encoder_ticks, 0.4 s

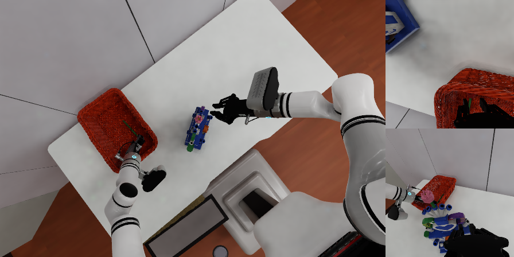R joints 135 105 -86 111 -50 -74 -289, 428 -45 244, 51 51 -70, 54 -82 -20, 18. L joints -70 -79 20 -48 5 -16 -170, 540 244 54, 48 -18 -86, -12 96 -26, 30. Camera 381 80 825, 8 -6 -100, -61 -79 0
3581,3243,1065,3307,1474,1203,-1241,18,1254,1151,2278,1505,2105,1870,117,30

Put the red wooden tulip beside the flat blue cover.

3581,3243,1065,3307,1474,1203,-1241,17,1274,1102,2272,1583,2107,1841,122,32
